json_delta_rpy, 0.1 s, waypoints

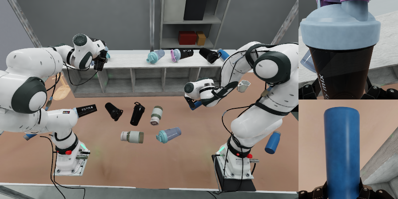R 399 -421 140, 44 -55 -71, 88 41 23, 52. L 524 398 419, 69 7 -72, -11 -97 -20, 77. Camera -441 -3 967, 71 2 -70, 2 -100 -1

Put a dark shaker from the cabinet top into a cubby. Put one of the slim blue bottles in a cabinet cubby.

{"right": {"position": {"x": 25.5, "y": -6.6, "z": 3.5}, "rotation": {"roll": -3.1, "pitch": -1.0, "yaw": 1.7}, "grip": 0.13}, "left": {"position": {"x": -27.4, "y": -4.3, "z": -18.4}, "rotation": {"roll": 1.5, "pitch": -5.0, "yaw": 2.6}, "grip": 0.42}}
